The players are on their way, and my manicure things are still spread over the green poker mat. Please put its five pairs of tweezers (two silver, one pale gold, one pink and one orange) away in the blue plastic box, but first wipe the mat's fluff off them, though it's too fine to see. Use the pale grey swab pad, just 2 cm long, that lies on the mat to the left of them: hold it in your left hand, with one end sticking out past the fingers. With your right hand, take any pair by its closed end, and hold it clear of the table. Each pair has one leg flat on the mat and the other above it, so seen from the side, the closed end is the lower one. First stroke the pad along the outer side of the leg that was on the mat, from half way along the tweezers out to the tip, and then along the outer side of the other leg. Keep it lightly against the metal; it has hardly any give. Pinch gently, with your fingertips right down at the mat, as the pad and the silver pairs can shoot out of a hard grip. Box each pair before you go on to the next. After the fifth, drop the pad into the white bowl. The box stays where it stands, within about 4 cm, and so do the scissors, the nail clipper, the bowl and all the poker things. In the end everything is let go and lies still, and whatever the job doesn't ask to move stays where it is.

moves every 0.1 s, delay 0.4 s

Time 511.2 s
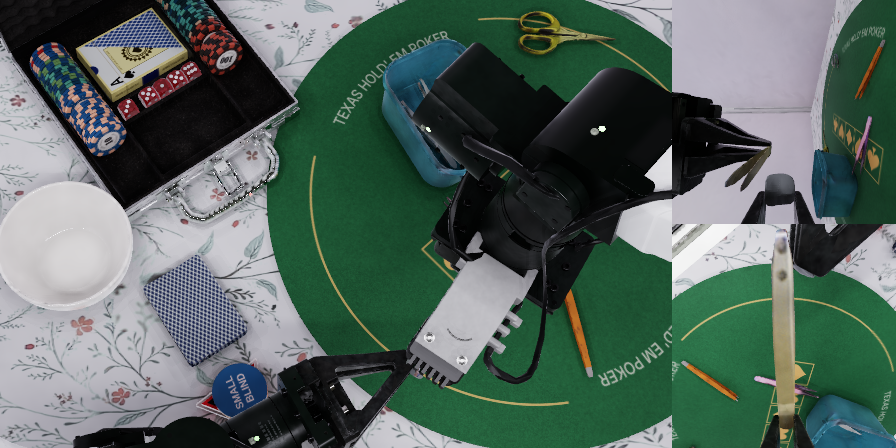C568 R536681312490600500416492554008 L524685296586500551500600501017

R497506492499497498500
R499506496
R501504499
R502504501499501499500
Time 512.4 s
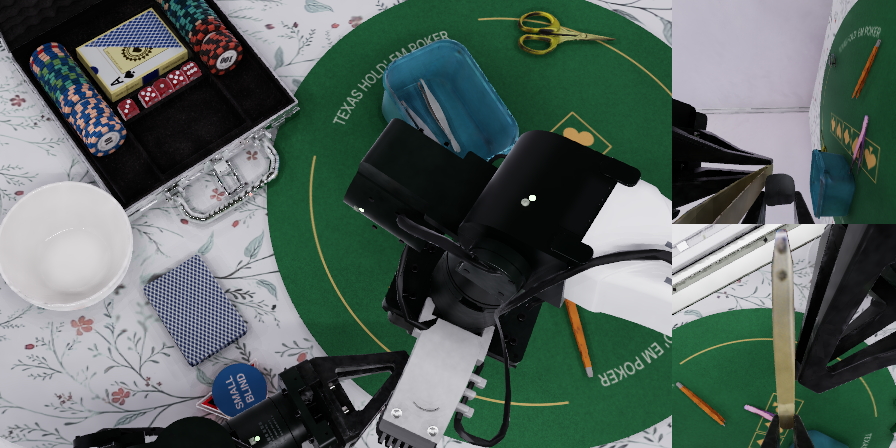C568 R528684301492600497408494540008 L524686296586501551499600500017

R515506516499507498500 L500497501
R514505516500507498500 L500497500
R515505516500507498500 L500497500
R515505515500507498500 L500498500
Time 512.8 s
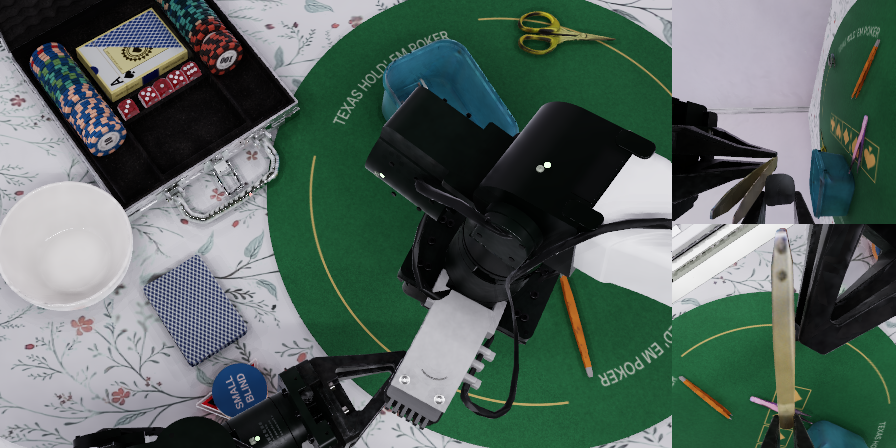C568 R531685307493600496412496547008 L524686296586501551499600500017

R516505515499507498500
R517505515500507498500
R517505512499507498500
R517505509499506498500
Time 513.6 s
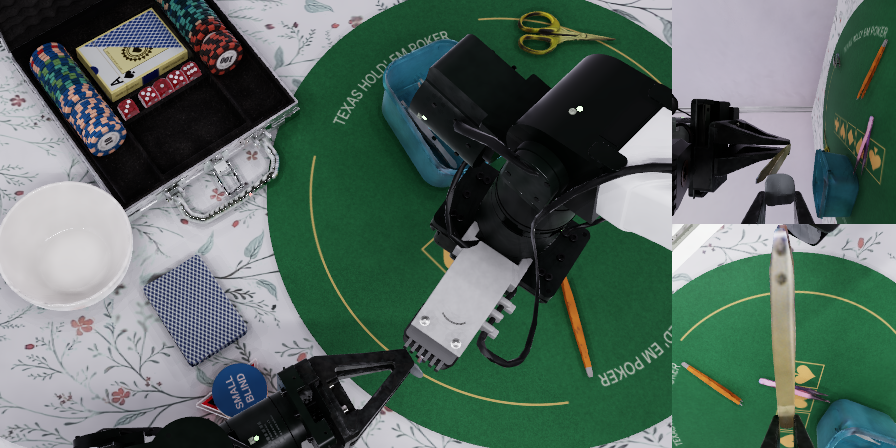C568 R538686315493600496418497558008 L524685296586499551501600501017

R497515484496495495500 L501503499
R487504478499491497500 L500503500
R479497470501487499500 L500503500
R475493467502486501500 L500502501
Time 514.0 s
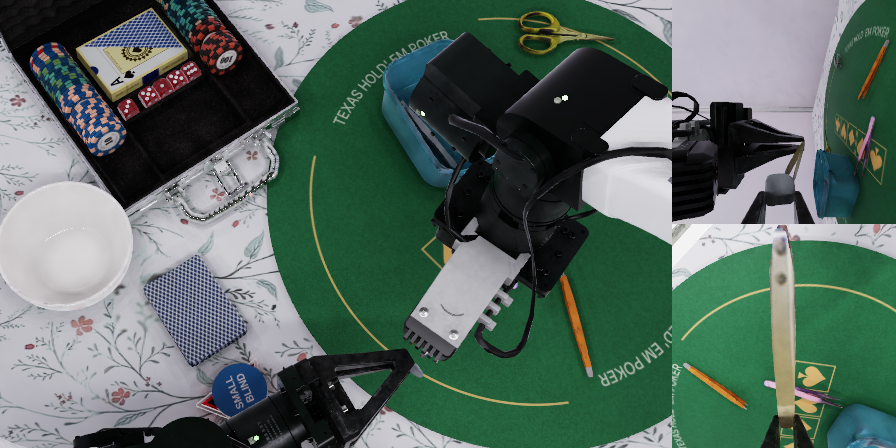C568 R540691316498600491420503559008 L524685296586499551501600501017

R478491471503487501500 L500502500
R481489475503489502500 L501502499
R487486482503492503500 L501502499
R491484488504495504500
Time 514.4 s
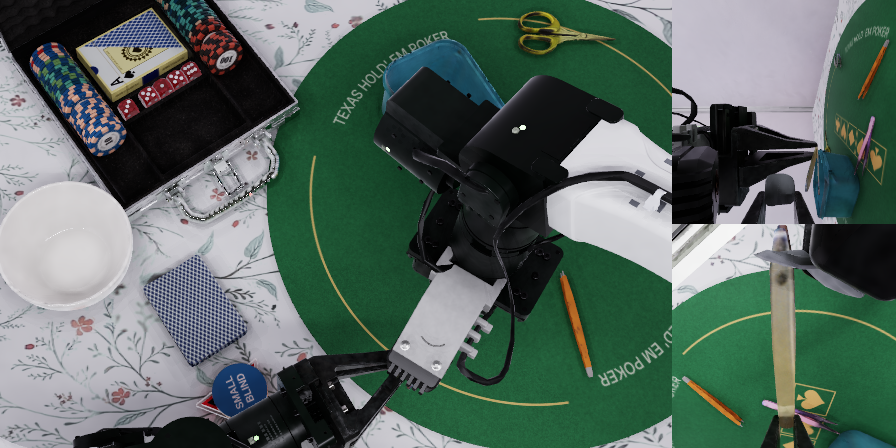C568 R535693310500599490414505551008 L524685296586499551501600501017

R496483494504497504500
R499482497504499504500
R500483500504500504500
R502485501504500503500
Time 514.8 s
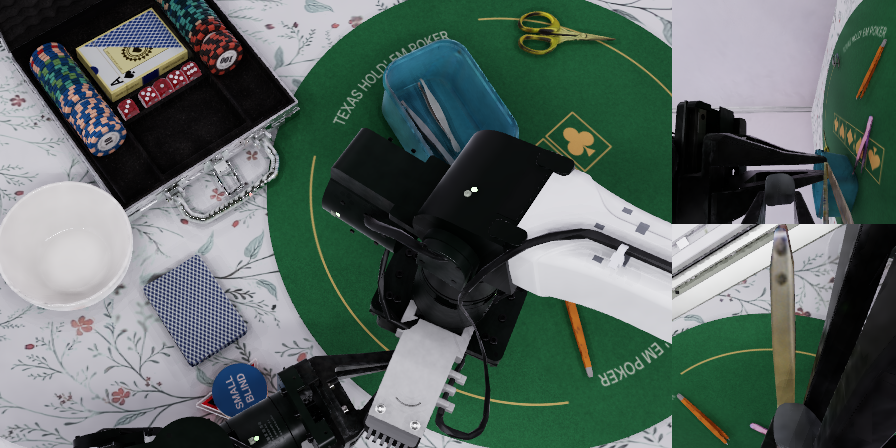C568 R528693302501599490409505541008 L524685296586500551500600501017

R504487505503502503500
R505487508503503503500
R507487513503504503500
R508487516503506503500
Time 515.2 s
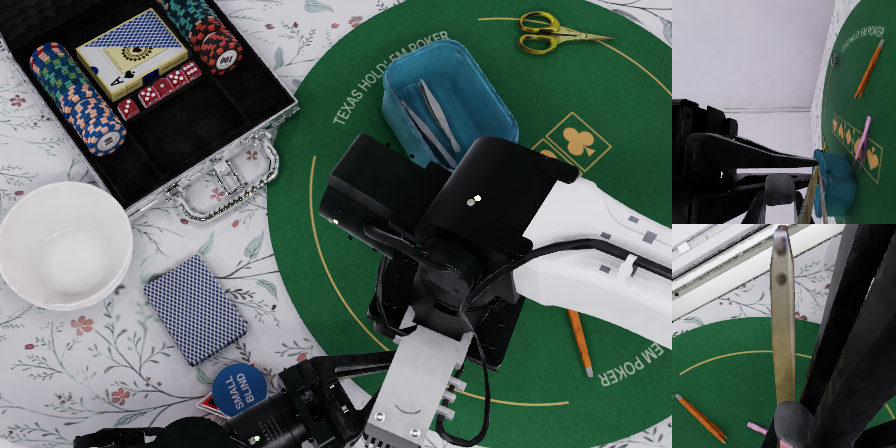C568 R528692301499600491408503540008 L524685296586500551500600501017

R511487519503507503500
R513488518503507502500
R513489518503507502500
R513489518503507502500
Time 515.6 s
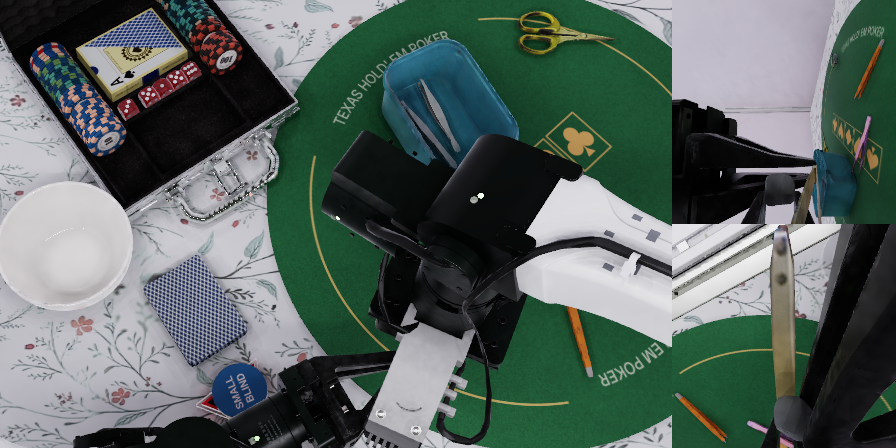C568 R528691302499600492409502541008 L524685296586500551500600501017

R514489517503507502500
R514489517503507502500
R513489516503506502500
R513489514503506502500
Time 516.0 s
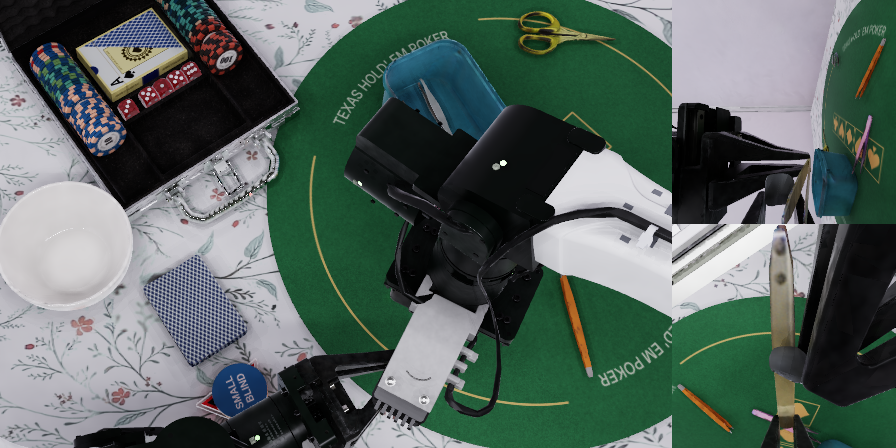C568 R531691307498600492412502547008 L524685297586500551500600501017

R511489512504505502500
R510489511504505502500
R510489510503504502500
R511490510503505502500
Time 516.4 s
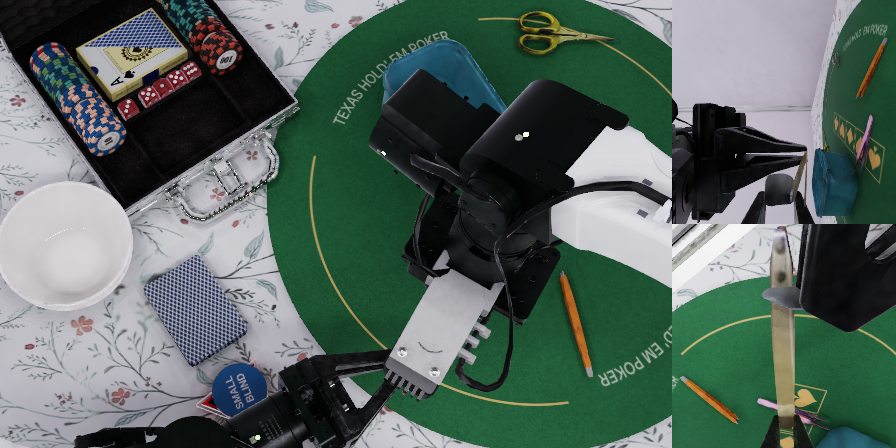C568 R534691311498600492415502552008 L524685297586500552500600501017

R511490510503505502500
R508490507503503502500
R506490504503502501500
R505490502503501501500
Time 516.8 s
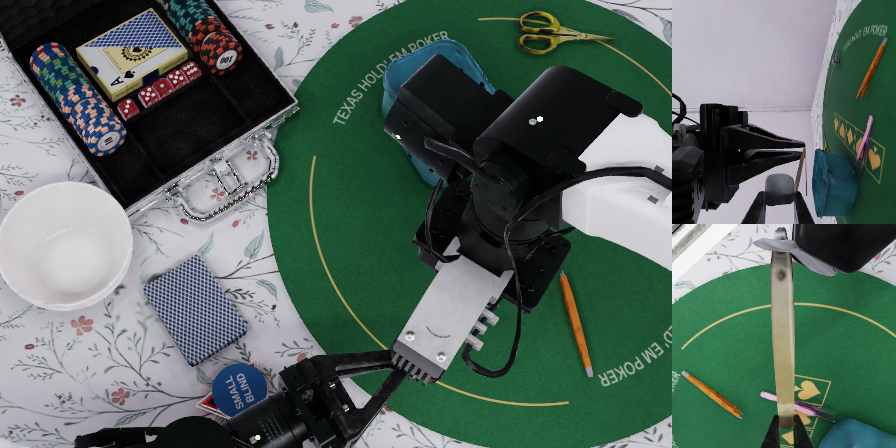C568 R536691313498600492416502555008 L524685297586500551500600501017

R505490502503501501500
R505490502503501501500
R505490502503501501500
R504491502503501501500
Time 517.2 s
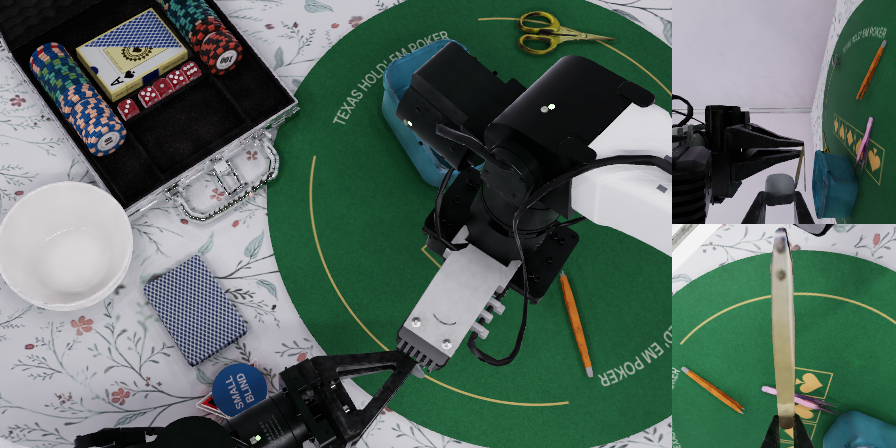C568 R538690315497600492418502557008 L524685296586500551500600501017

R504493501
R504498500
R503501500
R502503499
R502503499
R501503498
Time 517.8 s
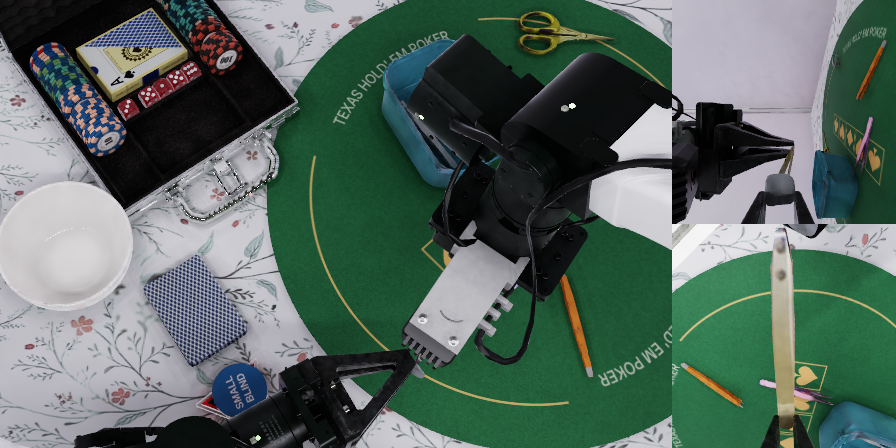C568 R538687315494600495418498558008 L524685296586500551500600501017

R501503498
R501503498
R501503498
R501503498
R501503498
R501503499499503499500
R502502500499505499500
R503502503499512499500
R504502506499518498500
R504503510499524498500
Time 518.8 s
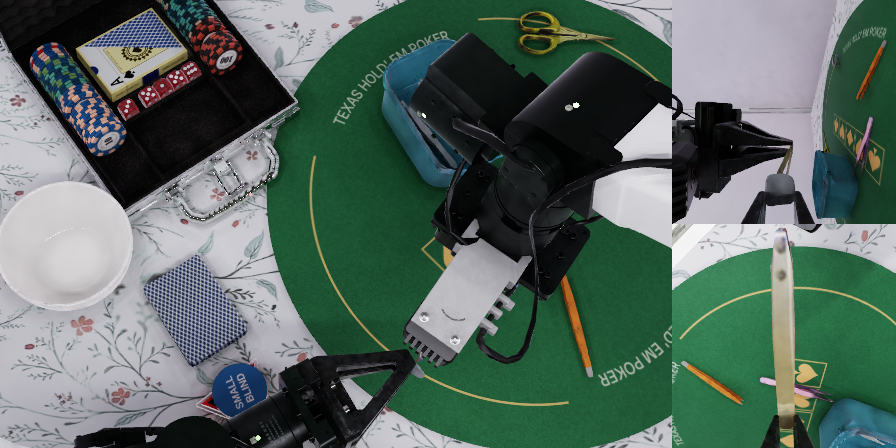C568 R538687316495600496419498558008 L524685296586500551500600501017

R503503513499527498500
R501505516499528498500
R499506519499529498500
R497504522500529499500
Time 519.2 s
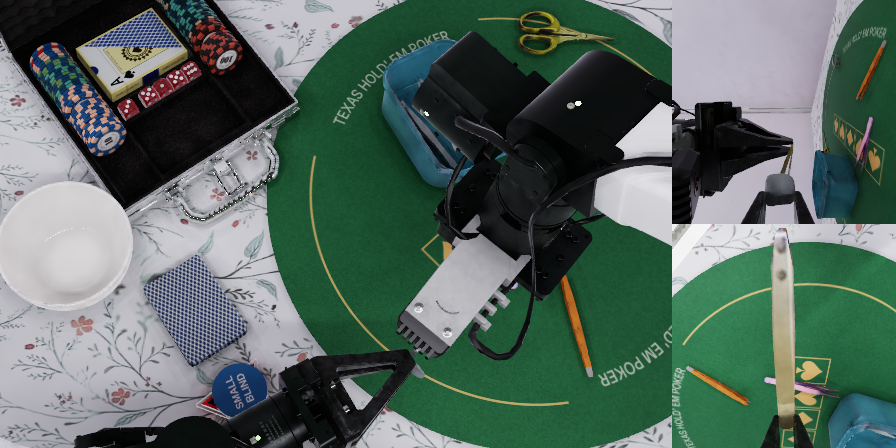C568 R539687316495600496424499565008 L524685296586500551500600501017

R496503523501529499500
R496502523501529499500
R496503523501530499500
R497503523501530499500
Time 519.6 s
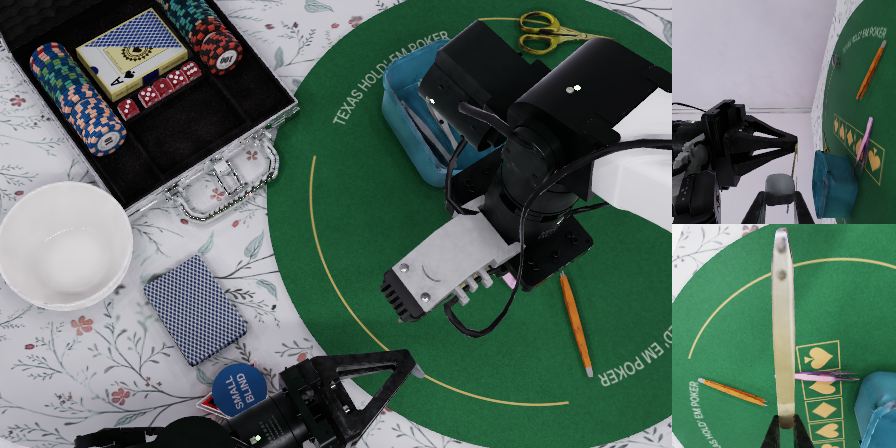C568 R541689320497600495445503584008 L524685296586500551500600501017

R497504523501530499500
R497503523501530499500
R497503523501530499500
R497503523501530499500
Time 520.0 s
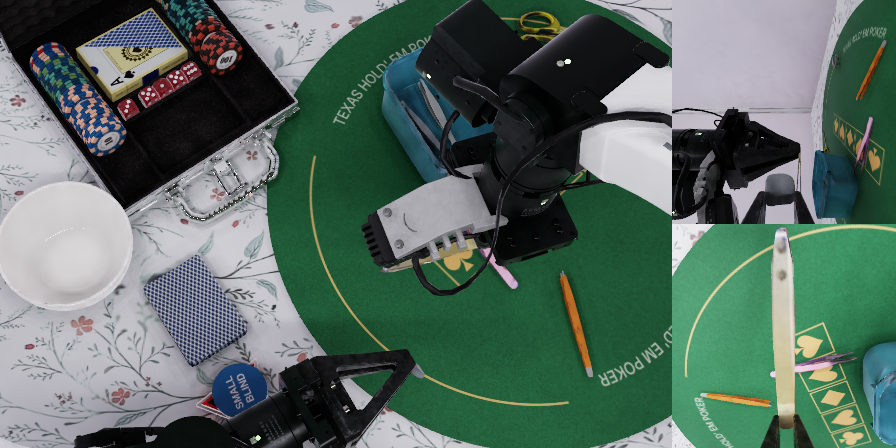C568 R541690325497600496470503595008 L524685296586500551500600501017

R497504523501530499500
R498504523502529499500
R498504523502529499500
R498504523502529499500
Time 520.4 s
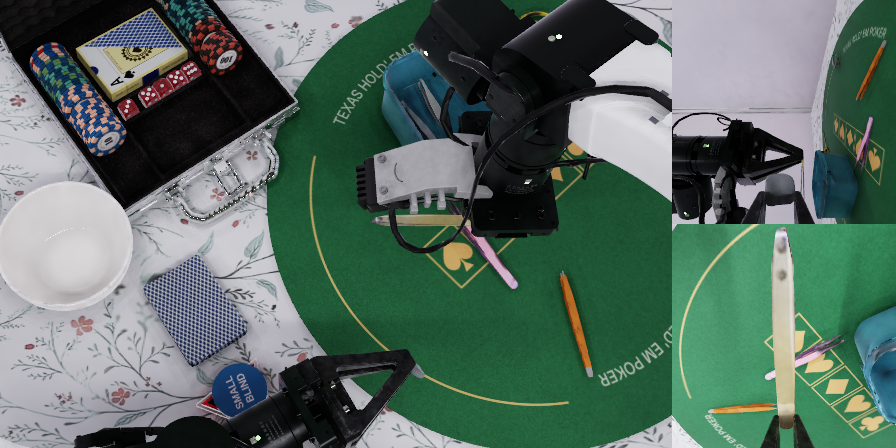C568 R541692329498600496495504600008 L524685296586500551500600501017

R497503524502530499500
R498504524502530499500
R498504523502530499500
R499505523502530499500
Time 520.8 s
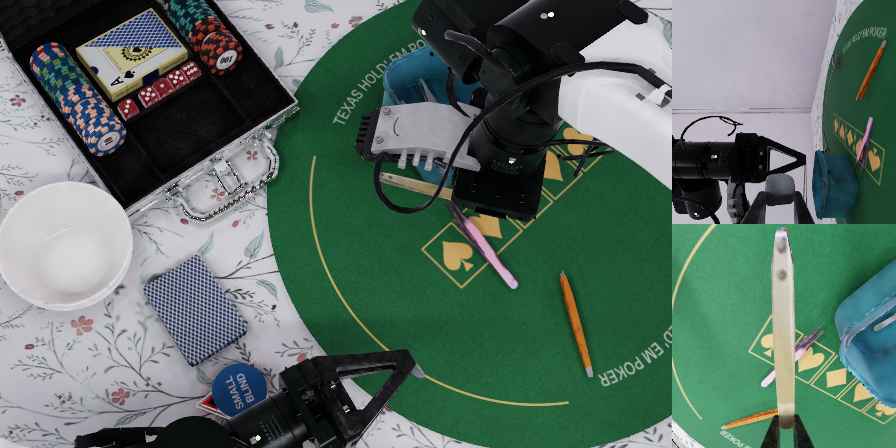C568 R542693334499600497522504597008 L524685296586500551500600501017

R499504523502530499500
R499504524503530499500
R499504524503530499500
R499505524503530499500
